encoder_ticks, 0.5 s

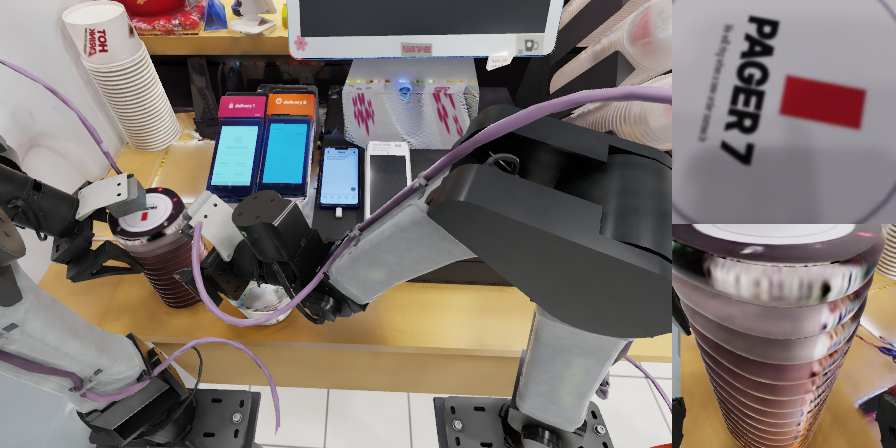R joints 64 106 45 41 -5 -1, 204 215 127, 34 88 -34, 93 -37 0, 89. L joints 43 90 63 -76 28 112, 212 320 134, 18 -47 -86, -92 -40 3, 90. Camera -83 -1 561, 62 4 -79, 3 -100 -2
2775,3253,2555,2519,1996,2033,89,2536,3067,2765,1185,2362,3322,90

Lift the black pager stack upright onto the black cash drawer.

2775,3313,2637,2496,1996,2032,89,2536,3067,2765,1184,2363,3324,79
